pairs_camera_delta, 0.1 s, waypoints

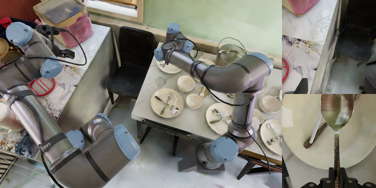R 196 -235 1206, 4 48 88, 84 46 -28, 12. L -395 -190 830, 1 0 100, 100 2 -1, 87. Camera 1049, 0 -49 -87

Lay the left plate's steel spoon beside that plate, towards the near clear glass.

R: position x=-19 y=+11 z=-7 rotation rx=+0.4 ry=+8.8 rz=+14.3 grip=-12
